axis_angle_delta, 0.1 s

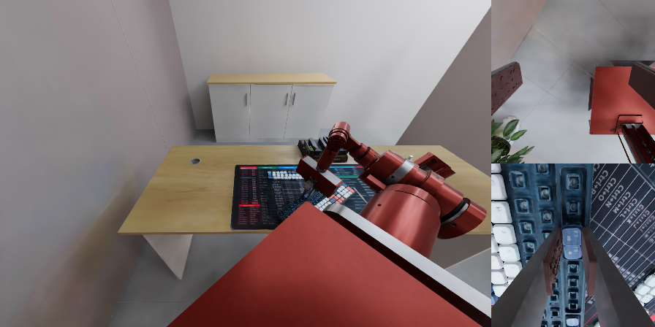R 284 -548 47, 11 -1 -99, 99 -8 11, 16. L 445 412 78, -2 0 -100, 0 -100 0, 94. Base. Head -40 40. Camera 93 -36 631, 59 -49 -64, -65 -76 0

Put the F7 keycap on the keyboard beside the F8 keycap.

right position: 0.0 0.0 -0.1; rotation: 0.85 0.30 0.44 0.2; gripper: 0.0
left position: 0.0 0.0 0.0; rotation: -0.66 -0.73 -0.17 0.1
base: 0.0 0.0 0.0
head: 0.1 -0.1
